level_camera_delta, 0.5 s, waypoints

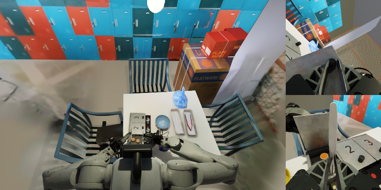R 36 1084 455, -81 43 40, 44 0 90, 9. L -79 1049 458, 73 -17 67, 20 -88 -43, 17. Camera 1219, 2 78 62, 100 -2 0

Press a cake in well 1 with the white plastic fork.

R554500532495500490491 L513502501500500511483
